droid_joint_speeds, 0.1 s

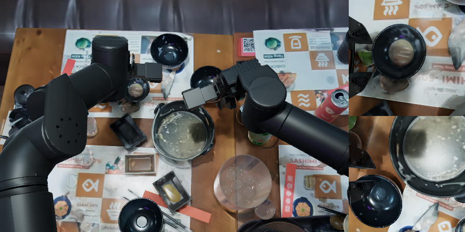R joints -67 -26 81 -84 18 35 71, 556 -65 70, 18 7 -98, 91 37 19, 22. L joints 82 167 36 -58 52 30 -43, 583 239 25, 8 14 -99, -100 -4 -8, 51. Camera 144 51 1057, 34 1 -94, 2 -100 0

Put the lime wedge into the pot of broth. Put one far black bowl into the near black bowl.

[0.07, 0.09, 0.01, 0.20, 0.02, -0.10, -0.12, 0.83, 0.11, -0.14, 0.33, -0.02, -0.31, 0.13, -0.09, 0.92]
